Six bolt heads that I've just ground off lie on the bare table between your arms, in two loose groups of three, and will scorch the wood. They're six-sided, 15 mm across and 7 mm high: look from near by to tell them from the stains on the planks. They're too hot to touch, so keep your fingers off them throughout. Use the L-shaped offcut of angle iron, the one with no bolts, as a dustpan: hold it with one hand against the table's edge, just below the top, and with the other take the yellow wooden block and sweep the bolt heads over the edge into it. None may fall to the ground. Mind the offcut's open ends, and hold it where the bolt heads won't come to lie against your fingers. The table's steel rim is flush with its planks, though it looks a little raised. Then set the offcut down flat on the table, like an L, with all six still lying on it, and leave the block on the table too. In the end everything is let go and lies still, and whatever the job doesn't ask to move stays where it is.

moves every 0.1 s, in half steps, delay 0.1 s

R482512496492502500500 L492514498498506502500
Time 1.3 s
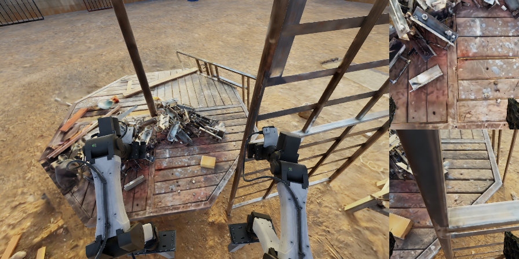C548 R566638360492554584599498511094 L431638349499586551600497506094

R465524491485504501500 L484528497493512503500
R434546482471510502500 L473550492489524506492
R423562476460518504500 L467564493486536507492
R413578467449528501500 L462582494482550508488
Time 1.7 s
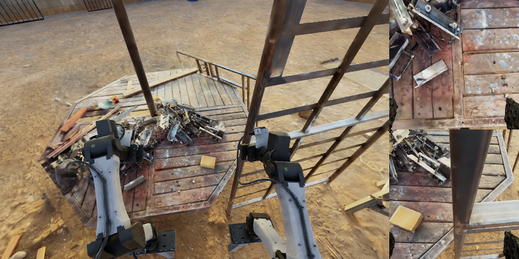C548 R556642359488560579599499516094 L427644347499589546600500503089

R415584466443538500500 L460594498479560510493
R418586474439546497500 L457602499479566510489
R422586481441550498500 L458606497479570510492
R434592504444550496500 L458606497481570510488
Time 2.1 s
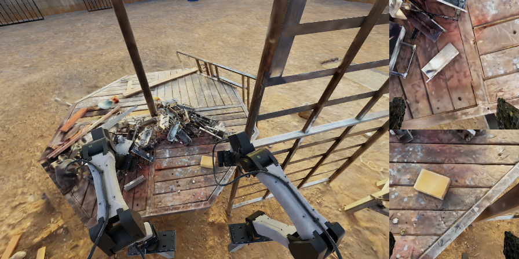C548 R535659355491583554599502512094 L419659344503595531598503480075

R438598522447546497500 L460606496481570510492
R451602549453538498500 L458608495481570510489
R458606565457530501500 L455610492479568514493
R463602578460524506500 L451610490476566515489
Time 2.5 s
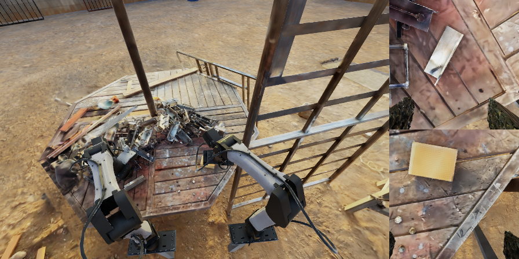C548 R524678361504596528600498494094 L412677343508598518587502450062

R468600593463522509500 L452608488476564515493
R469588589467518509500 L454596486479556514492
R471578578469516510500 L458584485481550512495
R477556552476512509500 L468562485484538509495
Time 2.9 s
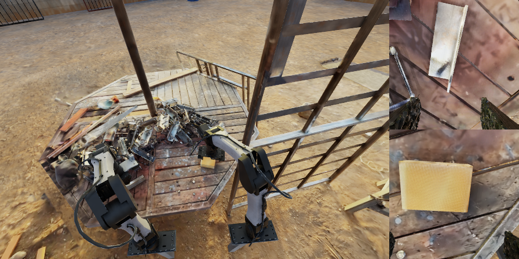C548 R520696376506599509599496485094 L405693343504600505569500428051

R485538532480510508500 L476546487486530507500
R497520505483506504500 L486530487489520504500
R502508492485506501500 L495520485492512500500
R507504485486504499500 L502514482492506498500
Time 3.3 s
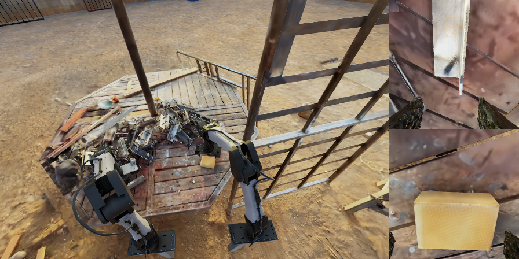C548 R516702384502600505598499483094 L401699343500600501559501419048

R510504484486504499500 L504512480491504496500
R510504484486504499500 L506510481491502496500
R510506484486504499500 L506510481491502496500
R509504486488504498500 L506510481493500494500
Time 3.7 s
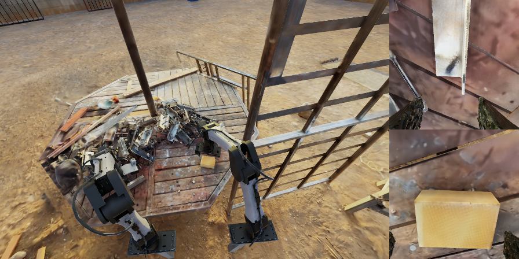C548 R516702383502600503598499482094 L401699343499600501557502418048

R506504489492504498500 L508508483493500494500
R502502492 L507506487495500497500
R501500496 L508502491
L508500493
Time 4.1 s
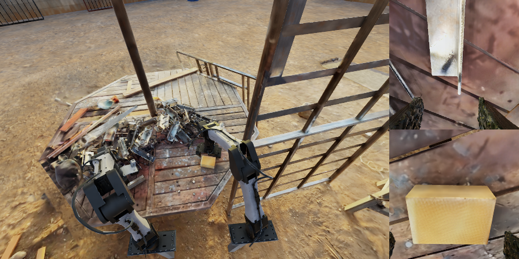C548 R517702382502600499598497481094 L400700342500600499557500418048

L507498495
L505498497
hold
hold
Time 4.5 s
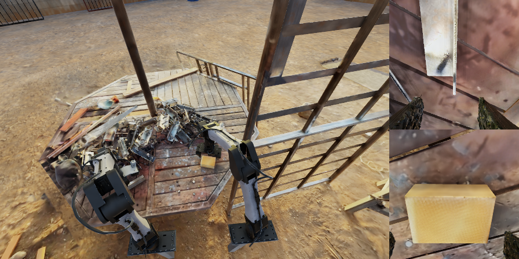C548 R517702382502600499598497480094 L401701341501600498557498418048

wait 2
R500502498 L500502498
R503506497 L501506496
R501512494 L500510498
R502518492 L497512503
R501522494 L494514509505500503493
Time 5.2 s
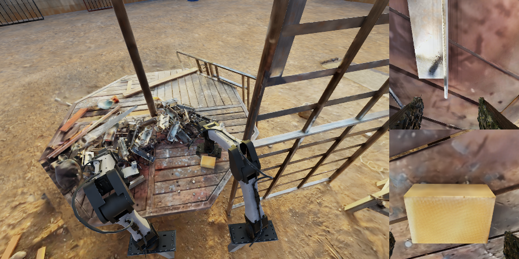C548 R517703381502600498598497480094 L402702339502600496557495418048

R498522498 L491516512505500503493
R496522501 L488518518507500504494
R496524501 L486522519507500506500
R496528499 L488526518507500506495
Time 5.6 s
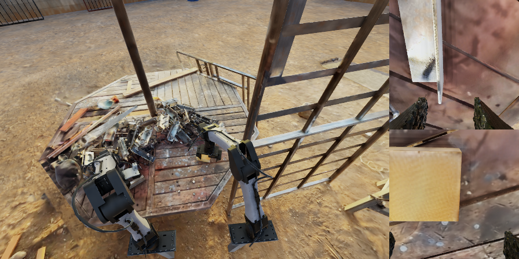C548 R518706381503600498598497480094 L403704338503600495557494418040

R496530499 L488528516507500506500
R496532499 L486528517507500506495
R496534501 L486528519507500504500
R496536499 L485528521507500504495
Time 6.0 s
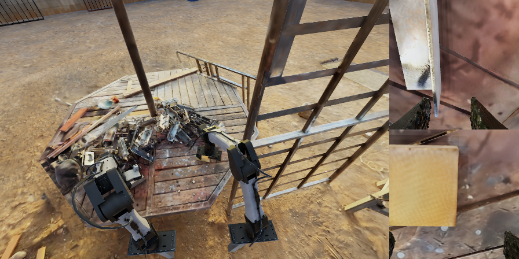C548 R518708381503600498598497480094 L403708338503600494557494418035

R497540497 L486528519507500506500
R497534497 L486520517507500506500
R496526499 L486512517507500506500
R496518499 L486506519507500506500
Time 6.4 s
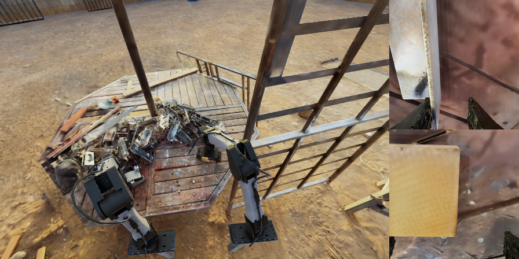C548 R518711381502600498598497480094 L403711338503600494557494418031

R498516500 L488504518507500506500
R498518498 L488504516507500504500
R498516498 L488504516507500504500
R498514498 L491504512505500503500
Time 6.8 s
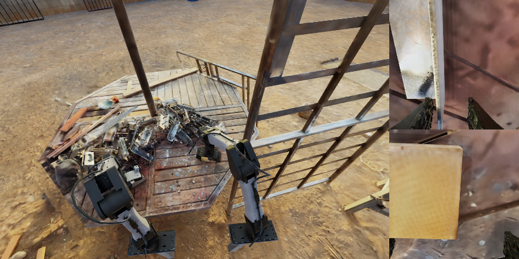C548 R518712381502600499598498480094 L402712339502600496557495418031

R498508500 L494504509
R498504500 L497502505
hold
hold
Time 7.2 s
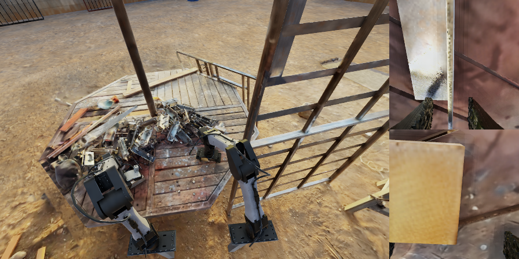C548 R518713381502600499598498480094 L401712340501600498557498418031

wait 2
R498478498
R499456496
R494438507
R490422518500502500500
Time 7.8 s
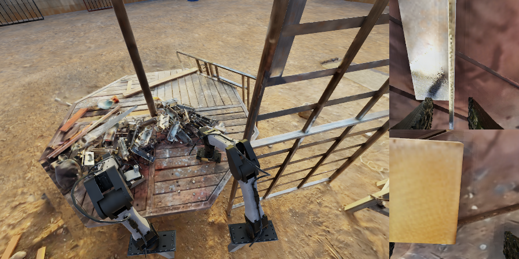C548 R518713380502600499598498480094 L401712340500600498557498418031

R475428548502506500500
R471452559496508499500
R477480550491508496500
R487490532489506494500
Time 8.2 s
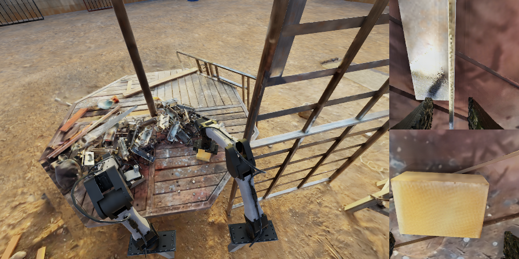C548 R512704391499600503598501478094 L401712340500600498557498418031

R500486502489504494500
R506478491493504496500
R509478486495502497500
R506478489
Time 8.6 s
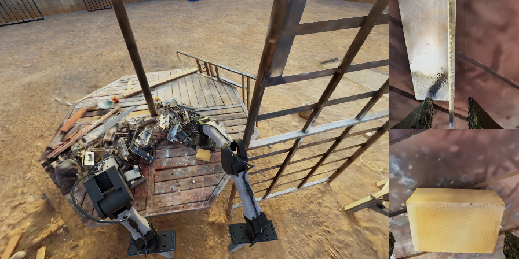C548 R510705395501600500597499477094 L401712340500600498557498418031

R504478493
R503478495
R503478497
R502482500
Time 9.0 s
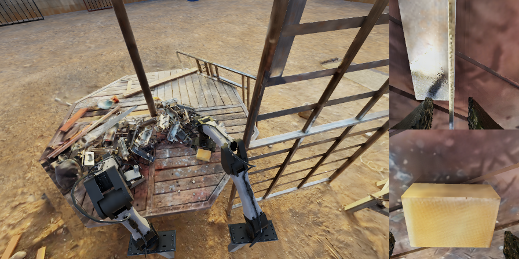C548 R511704394502600498597498477094 L401712340500600498557498418031

R502490498
R500490500
R499490504
R499490504
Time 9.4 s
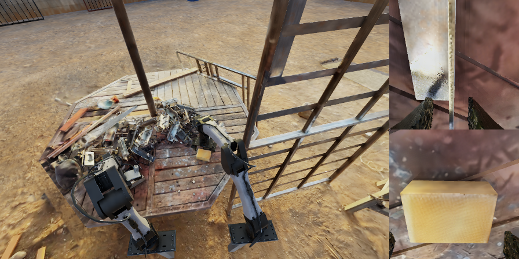C548 R511704393502600497597497476094 L401712340500600498557498418031

R499492504
R500494502
R500494502
R500494502
R500494502
R500494502
R500494502
R500496502
R502496502
R500496502
R500496502
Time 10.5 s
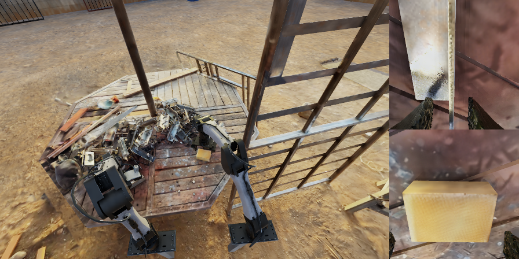C548 R511703393502600498597498476094 L401712340500600498557498418031

hold
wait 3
R502504500
R504506501
R502512500
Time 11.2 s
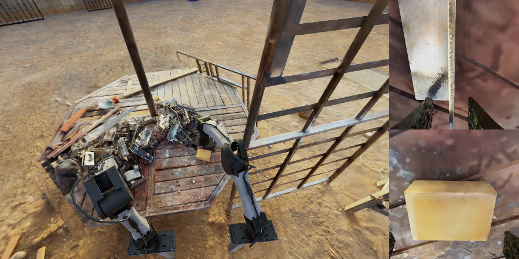C548 R511702393502600498597498476094 L401712340500600498557498418031

R502520498
R502528498
R502532498
R502534500
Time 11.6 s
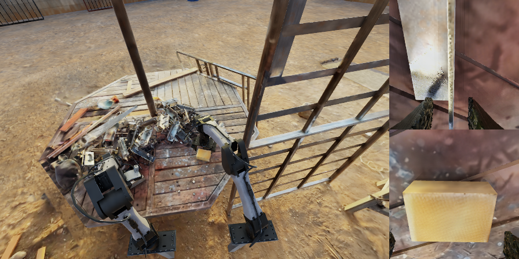C548 R511703393501600498597498476094 L401712340501600498557498418031

R502534500
R502534502
R500532502
R500534502
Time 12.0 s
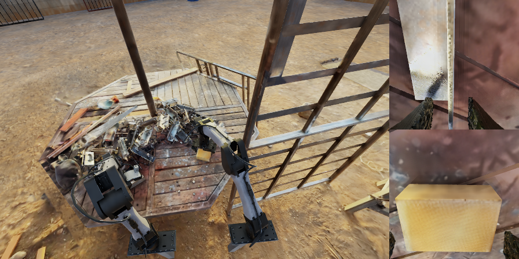C548 R511707393502600498597498476094 L401712340501600498557498418031

R502540500
R502540500
R502540500
R500534500
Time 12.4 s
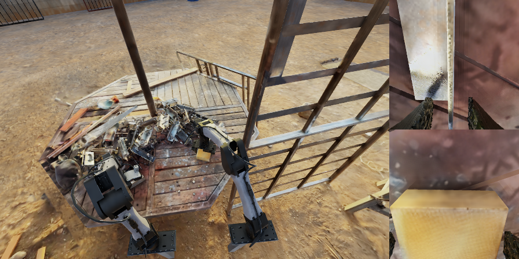C548 R511709393501600499597499476094 L401712340501600498557498418031

R500528498
R502526498
R503526495
R503526495
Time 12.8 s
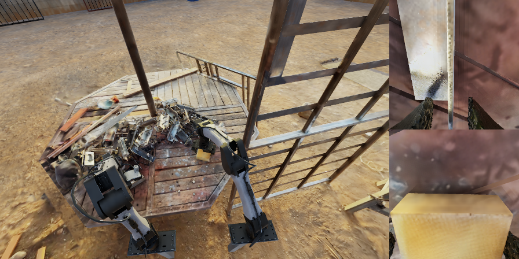C548 R511710394501600500597499476094 L401712340501600498557498418031

R503524495
R503520497
R503518497
R503516497
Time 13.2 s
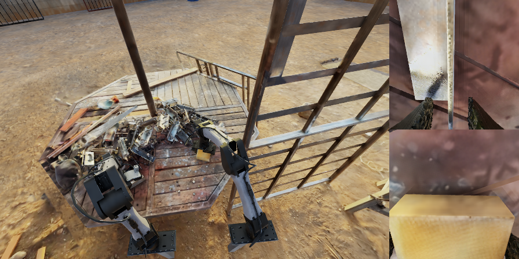C548 R511711394501600500597499476094 L401712340501600498557498418031

R503514497
R500510498
R500510498
R500510498
R500510498
R500510498
R500508498
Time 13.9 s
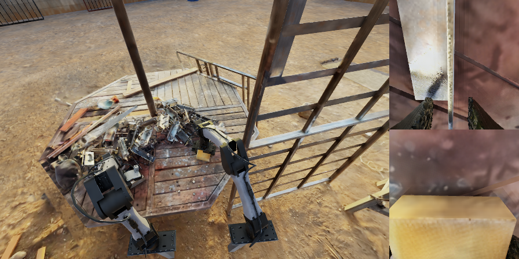C548 R511712393501600499597499476094 L401712340501600498557498418031

R500504498
hold
hold
hold
R500498500500502500460 L500500500500500500468
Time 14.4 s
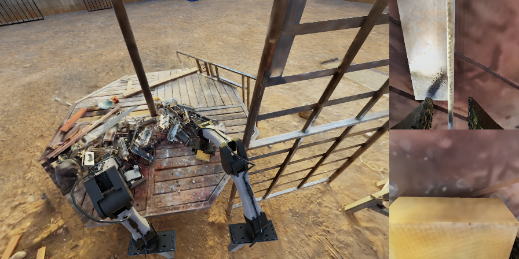C548 R511713393502600499597498476094 L401712340501600498557498418031

R500498500500502500460 L500500500500500500468
R500498500500502500460 L500500500500500500488
R500498500500502500460
R500498500500502500460
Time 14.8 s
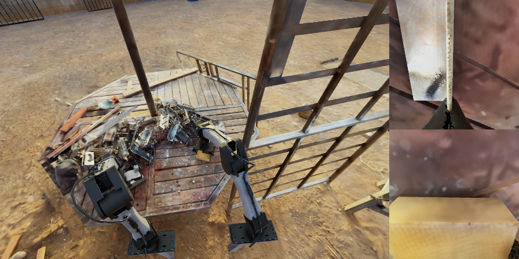C548 R511713393502600498597498476085 L402712340501600498557498418003

hold
L500478500
L502456500
L521440496502502500498
L535424501505506503498
L567428504515510507498
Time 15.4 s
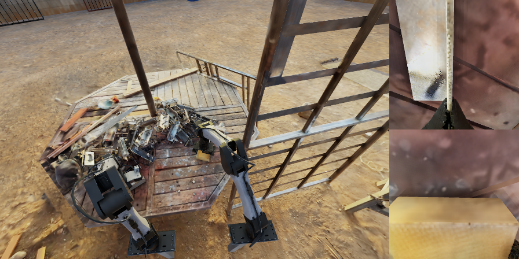C548 R511713393502600498597498476085 L403712338503600494557493418003

L601440505519516508498
L639462493519518508498
L653476490519518506498
L658480489523516507498
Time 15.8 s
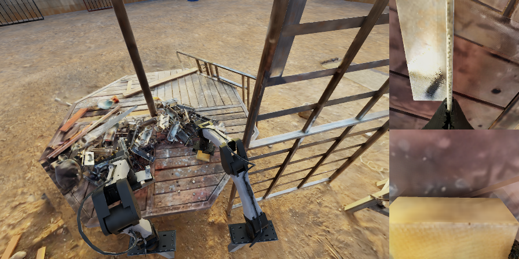C548 R511713393502600498597498475085 L418704337500600498547498412003

L653480492527512508498
L639482482529508506498
L626484474531506507498
L605486459531502507498
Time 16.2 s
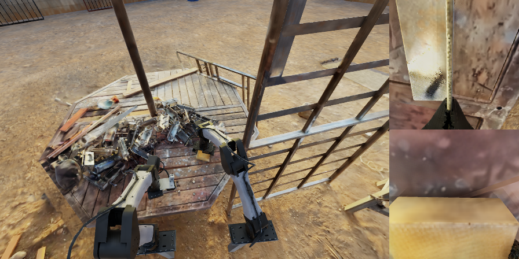C548 R511713393502600498597498475085 L447704330499600503528503404003

L594486451532500505498
R500478498 L583488438532498503498
R499458494 L575490426528496502498
R494444472507500497490 L566494422526494501498
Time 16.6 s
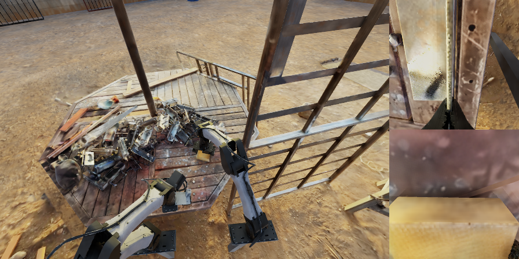C548 R511713393502600498597498475085 L467705316497599513510513401003

R488434452515504497490 L561496425527490500498
R481436416526508493490 L543514440533482497498
R466434399538510494490 L529530451538476494498
R459448412546512497490 L514544483537470491498
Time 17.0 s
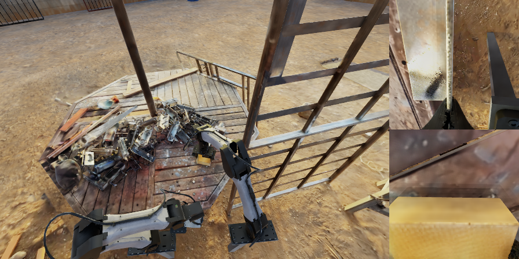C548 R511710381508600498596492474085 L476708299494598520498520402003

R461470434547516500490 L521544508536470485498
R474488468542518503490 L534532534530472476498
R484498486536518504490 L540524543524482474498
R492490510530514504490 L543510538520490474498
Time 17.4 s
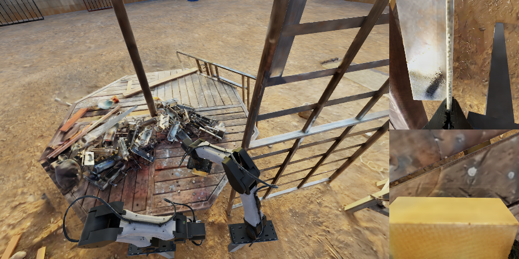C548 R506708365512599510596491473085 L473716295486595527504528404003

R493478521525510507490 L542498533519492477498
R493470523523506509490 L537492528516496481498
R494470517519504508490 L533490527516496483498
R498470512515502505490 L529488527515496485498
